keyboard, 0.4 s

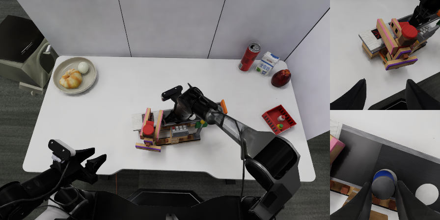R 47 738 311, -10 98 17, 87 0 49, 23. L -207 598 130, 51 64 58, 85 -25 -46, 40. Camera 859, -1 91 42, 100 1 0

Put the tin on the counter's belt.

R> x23 L> x1
